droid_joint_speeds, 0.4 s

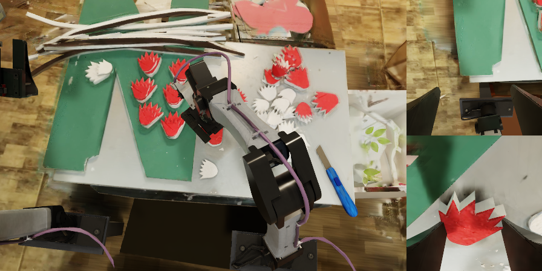R joints 32 115 80 -47 -3 -16, 310 -87 15, 9 11 -99, 75 -66 0, 65. L joints 11 86 110 -88 5 10, 272 324 296, 44 0 -90, 0 -100 0, 87. Camera 51 -84 840, 28 3 -96, 11 -99 0

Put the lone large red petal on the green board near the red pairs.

[0.12, -0.29, 0.19, -0.50, 0.03, 0.23, 0.33, 0.00, 0.00, 0.00, 0.00, 0.00, 0.00, 0.00]
